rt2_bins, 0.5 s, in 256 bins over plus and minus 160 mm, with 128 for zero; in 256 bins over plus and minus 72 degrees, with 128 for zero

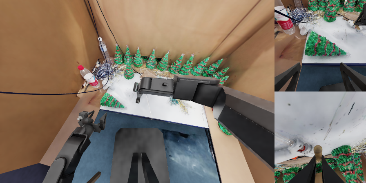R 549 9 64, 55 10 -83, 15 97 21, 10. L 330 251 128, 87 -15 -47, -16 -99 0, 77. Base. Camera 217 27 589, 50 0 -87, 0 -100 0

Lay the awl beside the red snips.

0 117 82 131 127 132 122 242 128 128 128 128 128 128 57 128 128 128
